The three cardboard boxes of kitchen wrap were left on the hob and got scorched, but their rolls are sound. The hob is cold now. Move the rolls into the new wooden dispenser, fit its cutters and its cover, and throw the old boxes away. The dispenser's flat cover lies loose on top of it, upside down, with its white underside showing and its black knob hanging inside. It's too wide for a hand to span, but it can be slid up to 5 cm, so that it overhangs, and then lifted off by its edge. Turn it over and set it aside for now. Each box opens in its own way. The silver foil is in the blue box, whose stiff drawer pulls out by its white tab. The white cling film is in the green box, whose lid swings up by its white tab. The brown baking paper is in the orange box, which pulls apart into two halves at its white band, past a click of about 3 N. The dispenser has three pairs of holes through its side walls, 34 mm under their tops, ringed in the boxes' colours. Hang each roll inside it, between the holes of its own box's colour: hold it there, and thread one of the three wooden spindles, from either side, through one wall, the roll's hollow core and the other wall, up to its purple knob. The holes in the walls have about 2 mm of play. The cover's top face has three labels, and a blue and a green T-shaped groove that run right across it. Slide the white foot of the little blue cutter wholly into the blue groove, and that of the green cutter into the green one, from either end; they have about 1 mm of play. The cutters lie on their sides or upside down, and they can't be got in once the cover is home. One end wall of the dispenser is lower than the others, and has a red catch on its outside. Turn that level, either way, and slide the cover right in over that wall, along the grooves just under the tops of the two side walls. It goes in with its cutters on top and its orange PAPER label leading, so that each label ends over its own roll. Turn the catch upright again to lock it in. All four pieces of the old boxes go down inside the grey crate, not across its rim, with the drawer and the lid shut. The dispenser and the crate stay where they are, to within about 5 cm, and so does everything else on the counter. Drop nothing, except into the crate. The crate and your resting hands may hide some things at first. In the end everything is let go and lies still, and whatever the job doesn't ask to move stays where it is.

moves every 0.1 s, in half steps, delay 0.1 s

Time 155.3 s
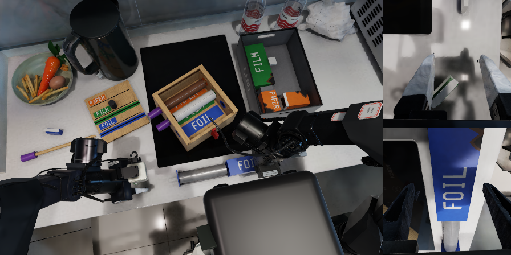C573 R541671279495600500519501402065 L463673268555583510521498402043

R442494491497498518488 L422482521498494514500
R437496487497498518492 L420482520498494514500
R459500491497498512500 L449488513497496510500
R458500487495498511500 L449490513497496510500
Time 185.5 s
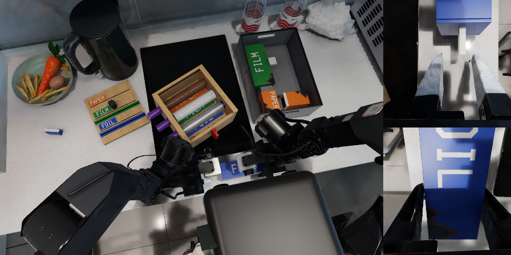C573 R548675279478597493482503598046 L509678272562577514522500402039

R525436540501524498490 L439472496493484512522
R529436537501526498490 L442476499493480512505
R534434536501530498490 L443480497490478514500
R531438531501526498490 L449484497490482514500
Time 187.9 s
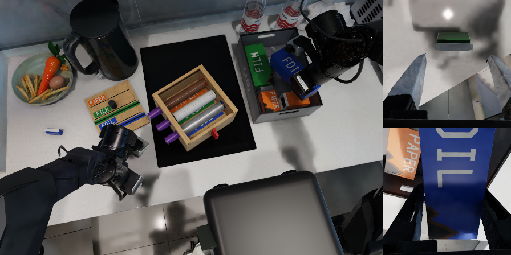C573 R575653331505598519588487546046 L454673268500600500585500448061

R509504575518536494490
R510510573516534496490
R508526556513528497490
R507540545511522497490
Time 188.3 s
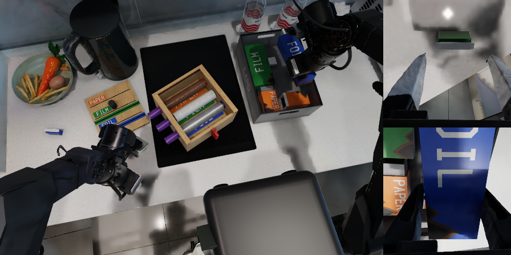C573 R576656345513595527596481522046 L454673268500600500585500448061

R505552522507510498490
R505560505
R505538495
R505530497
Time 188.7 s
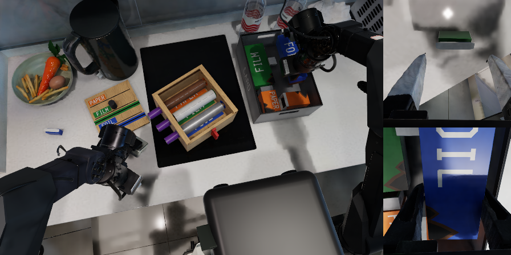C573 R576667347515595527596480517046 L454673268500600500585500448061

R503528503
R504530501
R504522499
R504516501
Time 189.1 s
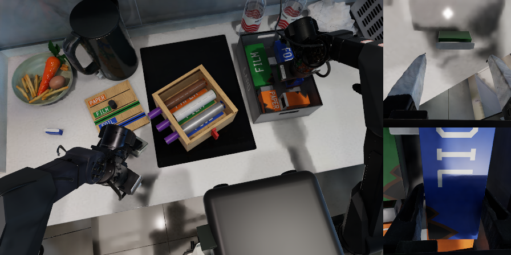C573 R576673347515595528597480517046 L454673268500600500585500448061

R503514503
R504512501
R504512501
R504510501
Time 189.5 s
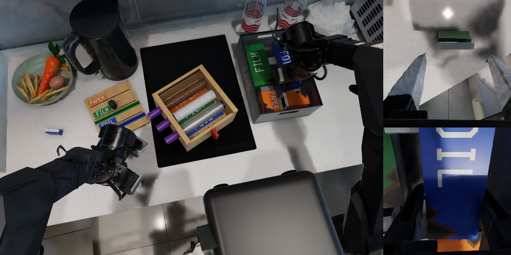C573 R576675348515595529597480517046 L454673268500600500585500448061

R504510501
R504510501
R504504501500500500514
R503498503500500500512
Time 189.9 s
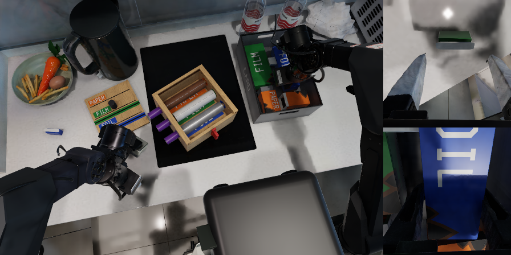C573 R576678348515595529597480517046 L454673268500600500585500448061

R503496503500500500510
R504496501
R504496501
R502496501
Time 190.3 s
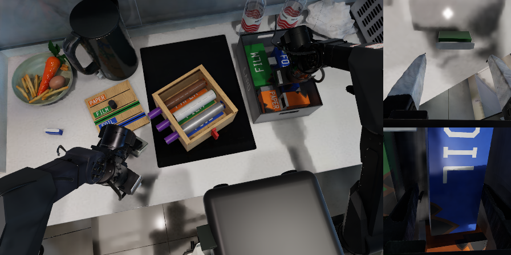C573 R576678347515595528597480516057 L454673268500600500585500448061

R500496500
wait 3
R497472497 L501520498
R496446493 L501538498
R490424489 L499544496
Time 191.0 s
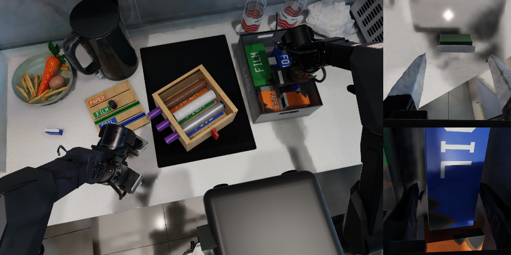C573 R577675346515595526596480517057 L454675269500600502586501448061

R485418488 L498540491
R483424485504498501500 L500532494
R469442475505494503500 L500520494499502502460
R455458461505490505500 L500510494499502502460
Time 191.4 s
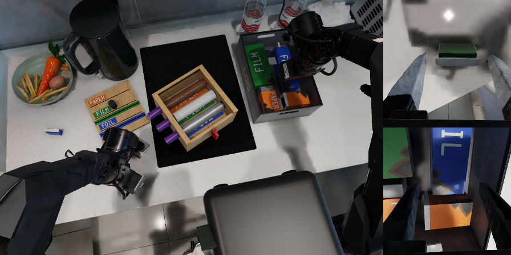C573 R573660343513595529597481518057 L454681269500600501586501448048

R448468453502488507500 L501504496500502500460
R448474453502488507460 L501504496498502499460
R446476453504488507460 L501504496498500499460
R445478450504486507460 L501502498500500500460
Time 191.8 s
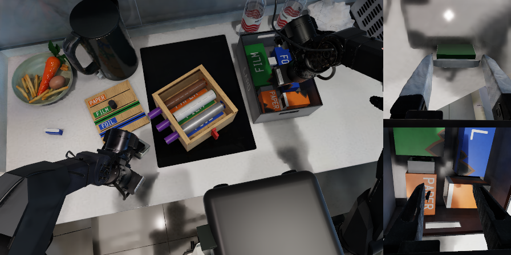C573 R563655335506595532596485526025 L454681269500600501585501448046

R443482450504486507476
R443486450504486507492
R443490450502486507500
R444496448502486507500
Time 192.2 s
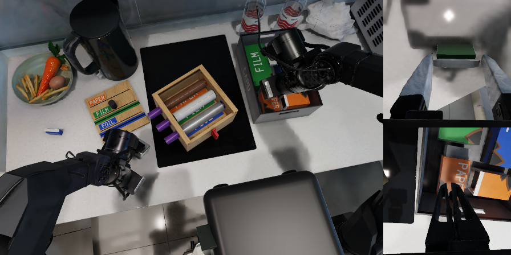C573 R552652325498594534593490535000 L454681269500600502585501448046

R444500448504486507500
R444504448504486507500
R446510448502486507500
R444516448502486507500
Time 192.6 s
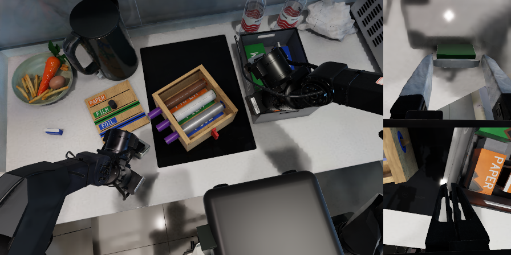C573 R540652316489593536590494543000 L454681269500600502585501448046

R446518448502486507500
R447520449502486507500
R454522455502488507500
R461520461503490505500
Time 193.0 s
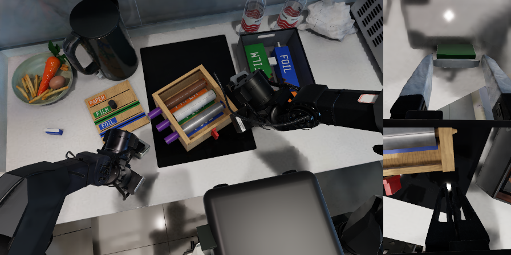C573 R530655307481591536586498551000 L454681269500600502585501448046

R469518469501494502500
R479514478499496502500
R484512483499496502500
R486510484501496502500
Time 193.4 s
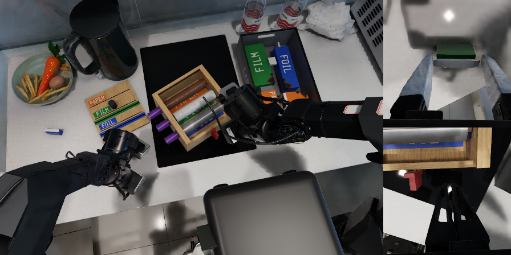C573 R525657303477590536584499554000 L454681269500600502585501448046

R486510484
R490510485500498500500
R489510487500496500500
R490510489
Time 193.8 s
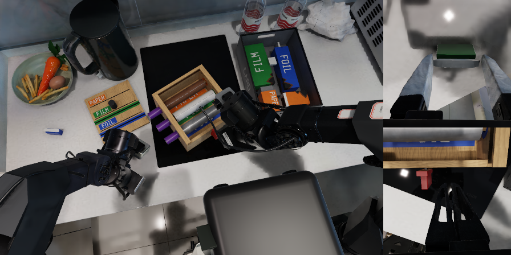C573 R522659300475590536583500556000 L454681269500600502585501448046

R490510489
R492508490500498500500
R496506493 L501502498
R499504496 L501502498
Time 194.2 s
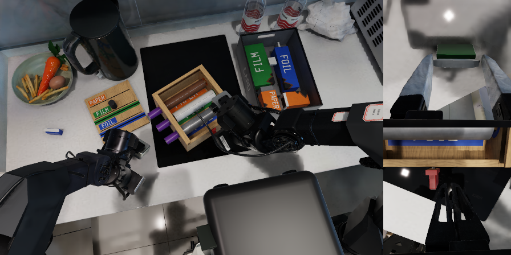C573 R521659299474590536582500557000 L454681269500600502585501448046

R501502496 L499502498
R501502496 L499502498
R501504498 L501502498
hold
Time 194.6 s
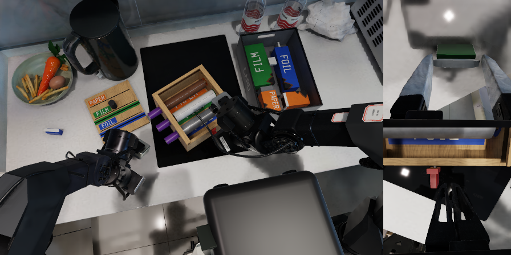C573 R521660299474590536582500557000 L454681269500600502585501448046

hold
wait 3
R495514505
R488528507
R484532504
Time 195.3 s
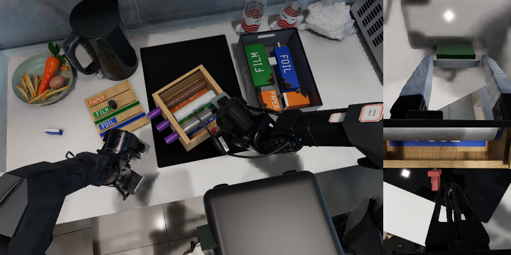C573 R519662299474589536582501557000 L454681269500600502585501448046

R485528500
R483512495
R482502491
R478498488 L507490498
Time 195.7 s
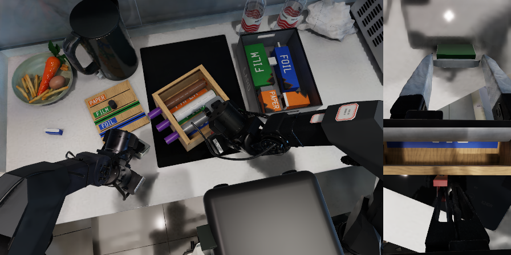C573 R517666299476590536582499557000 L454681269500600502585501448046

R476500487 L513478499503500497490
R478506488 L536470503513502491490
R482512489 L558466509523504485490
R486516492 L573466507526506482490
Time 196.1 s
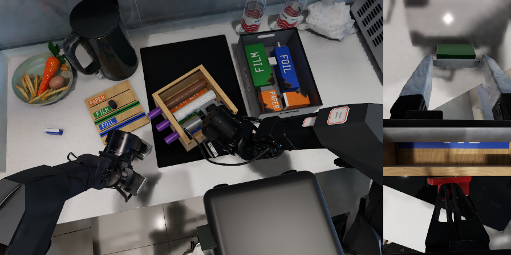C573 R514667296475590536582500557000 L459678269504600508585501447046

R491518495 L575466506526506482490
R495516497 L561470504521504485490
R499512496 L561474504521504485490
R501510496 L569476506526504482490
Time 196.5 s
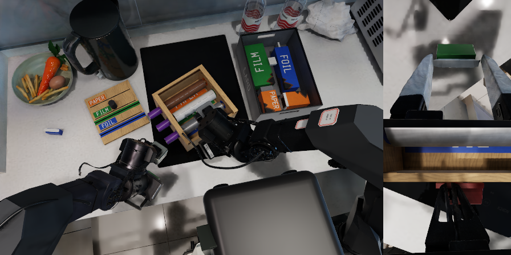C573 R512668297474589537582501557000 L472674270515596522583499445046

R503510497 L559480503521504485490
R505496491 L560488501521504485490
R507480488 L569492506525504484490
R507480489 L550496499515504490490
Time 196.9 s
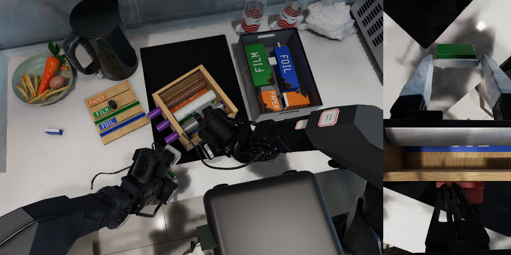C573 R513668295475590536582500557000 L485671271527589537582499443046

R508470494500500500540 L545506495513504491490
R510456494501500502540 L555506504518502486490
R526456497501500502540 L563514498519506484490
R539462502501502502532 L559520497518506486490
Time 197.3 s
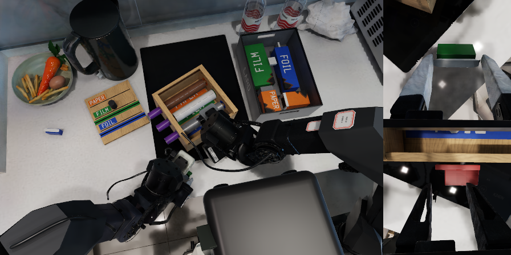C573 R515662293475590536582500558043 L495672272536581547581499441046

R560470501501502502519 L552524497515504490490
R572474501500500500507 L552524497515504490490
R553480502 L536518497510502492490
R553480504 L532518496508502494490
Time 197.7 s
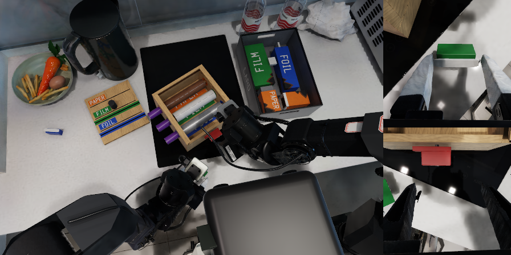C573 R526656293475590537582500557062 L504676272542573554579499439046

R564480502 L535516499510502492490
R569476504 L539512500513502491490
R565474503 L530524496507504496490
R560478501 L521524497505502497490
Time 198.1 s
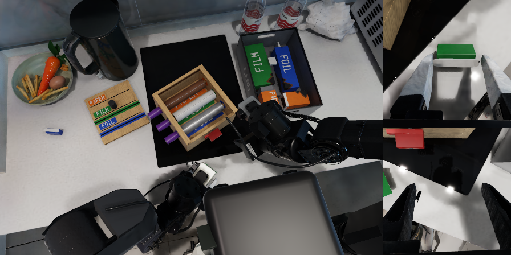C573 R538653294475590536582500558062 L511678272546566559579499439046

R553482502 L517522498505502497490
R543484501 L515516498
R531490500 L511510499
R525492500 L506502500502500499517
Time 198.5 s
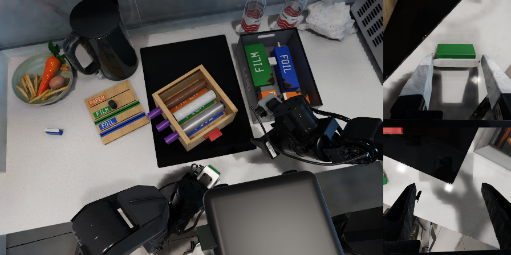C573 R546650294475590536582500557062 L513681272548564560578500438046

R523492500 L504498501502500499517
R521492499 L504500499500500500514
R518492501
R516494500 L504496501
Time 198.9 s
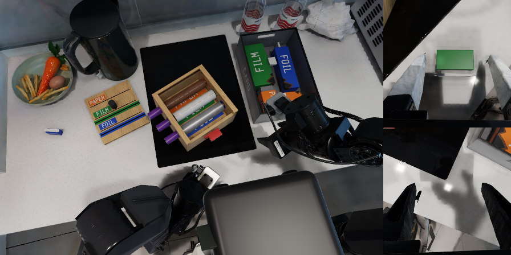C573 R549649294475590536582500557062 L513682272548564560578500438061

R516494500 L501496502
R517494498
R513494499
R506496500
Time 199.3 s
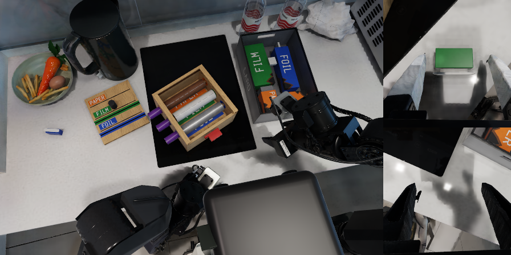C573 R552649294475590536582500557062 L513682272547565560578500438061

R502498499
hold
hold
hold
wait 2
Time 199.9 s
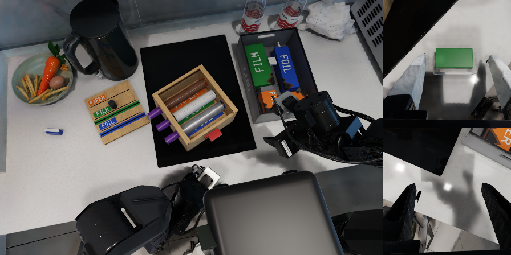C573 R552648294475590536582500557062 L513682272547565560578500438061

hold
R487506494490508506500 L483482485
R474514489480516511500 L467464470
R472516490480518511500 L443460481501496498500
R471514492481516509500 L432466500501492498500
R473512491483514508500 L422474512500488500500
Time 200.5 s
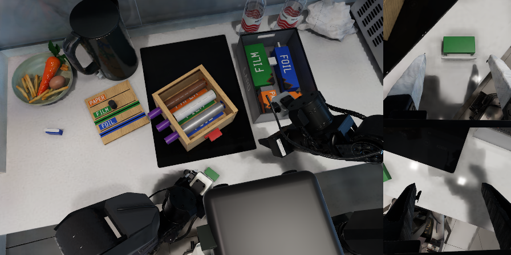C573 R548651291472592527588514546062 L505676269546564561580500440061

R481508495490508506500 L448484507500492500500
R481508493488508505500 L449486511500494500500
R477508492484514506500 L438488516500492500500
R475512491482514506500 L422484523500488500500
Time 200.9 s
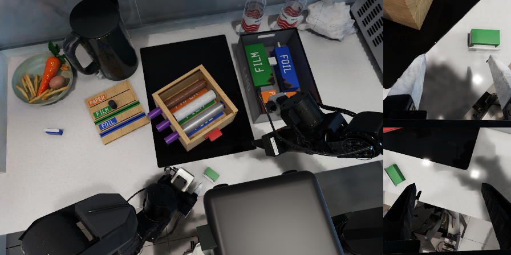C573 R545653290470593521591522536062 L494673272543564564583500444061

R483510493489508503500 L447490513500492500500
R483510493489510503500 L444488514500492500500
R478510490484514504500 L436488514500492500500
R474512489482514506500 L420486520500486500500
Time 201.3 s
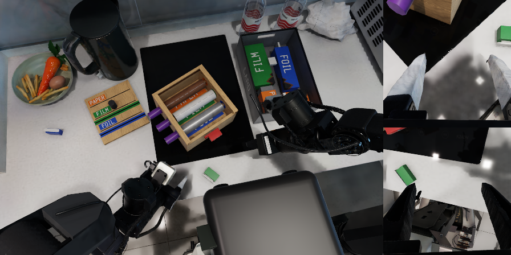C573 R542655288468594514593527526062 L482671275539564566586500449061

R481508493489510503500 L447490513500492500500
R483508493489510501500 L445492512499492502500
R480508490485514502500 L436492514498492501500
R476512487481514503500 L420488520500486500500
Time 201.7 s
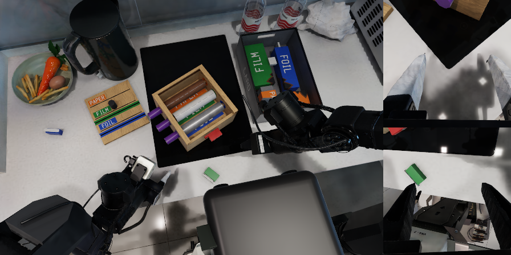C573 R538656286467594508594532514062 L471670277536566566588500453061

R484510491487508503500 L444488516502490501500
R484508491489510501500 L446492517502492501500
R480508489485516502500 L437494518500492500500
R477512486481514501500 L421494524500486500500
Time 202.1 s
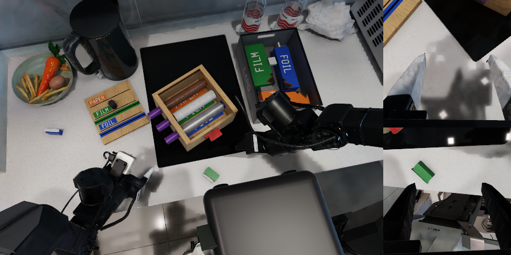C573 R535658283466594501594534502062 L459668280532566568591500458061

R484510491487508501500 L445494519502490501500
R484508491488510499500 L444496516502490501500
R480508489485514500500 L436500516500492500500
R477512486484514500500 L420500522499488502500
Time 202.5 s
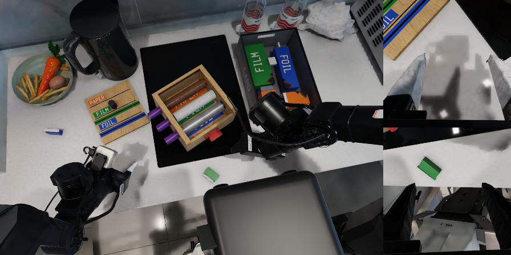C573 R532660281465594494593534490062 L448668283528566570593499464061

R484510490488510499500 L444498516499490502500
R484508490488510499500 L446500517500490500500
R480508489484514500500 L438504516500492500500
R479510486482514499500 L420506520499488502500
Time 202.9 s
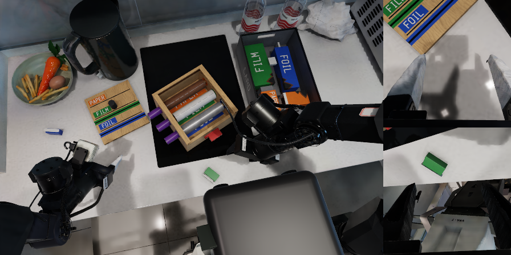C573 R529661279465593488592532478062 L437667287523565572595500469061

R486508490488510499500 L445508512498492499500
R486510490488510497500 L446510515500492500500
R482510489485514496500 L438514516498490499500
R479514486481514495500 L423516519498488499500
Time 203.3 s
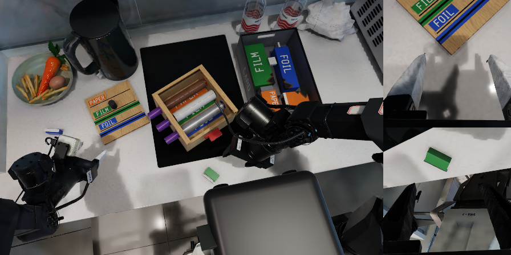C573 R527663276465592481590527466062 L425668290519566573597500475061

R484510490488508497500 L447512513500492500500
R483514493488508497500 L445514512498492501500
R479516492485514496500 L438516515498492499500
R477522492481516493500 L423516519500488500500
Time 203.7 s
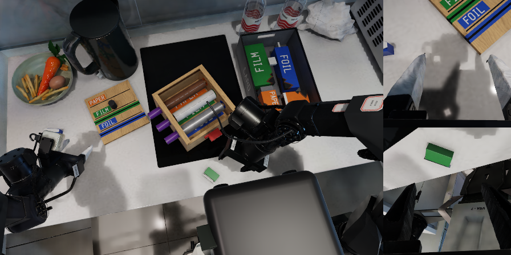C573 R524665275465590475587521456062 L414670293515566574598500480061

R483516493489510495500 L447514511498492499500
R482522497489508495500 L447516511498492499500
R478526498485510494500 L443514514498492499500
R477528500485512494500 L439516513498492499500
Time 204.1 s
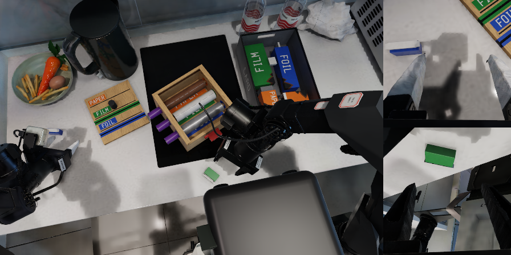C573 R520669273466589469584513448062 L403672296510566574599500486061

R484526500489510493500 L450514509500494500500
R489514501493506496500 L467512506
R489514503495504497500 L474510503498496499500
R488518505495506497500 L474508505
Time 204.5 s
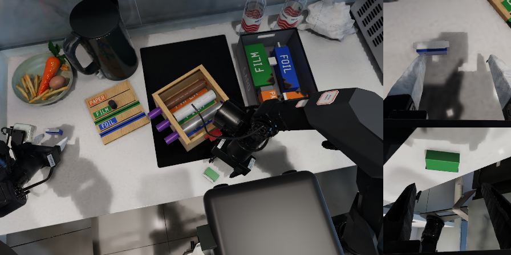C573 R518672273468588465582507443062 L396674298508567574599500490061

R489520503493506496500 L474506505500496500500
R491518504495504497500 L479508503
R491514504497504497500 L481508501
R491512504497504497500 L481506503500498500500
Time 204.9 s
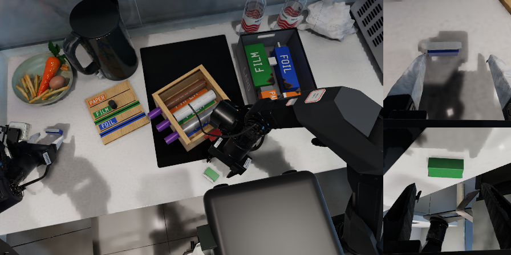C573 R517676273469587462580503441062 L392674299506567574600501491061

R491512504494504498500 L481506501
R491514504495504497500 L483506502498496499500
R495510503 L488506499
R496506501 L494504500
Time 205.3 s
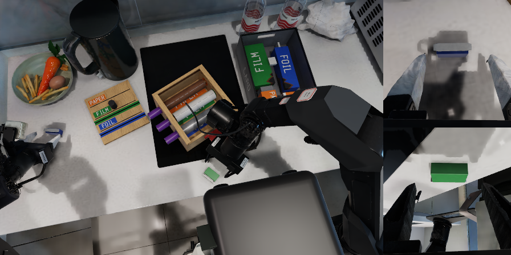C573 R516678274469587460579500439062 L390675300505567574600501492061

L496504499
L497504497
L497504497
L497504497
L497502497
hold
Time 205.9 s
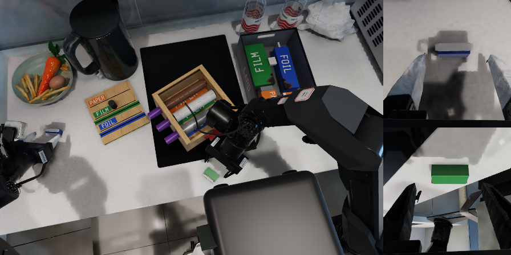C573 R515678274470587460579500439062 L389675300505567574600501493061

hold
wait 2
R497512495 L501510511
R492522492 L501518519
R493524488 L503522521500498500500
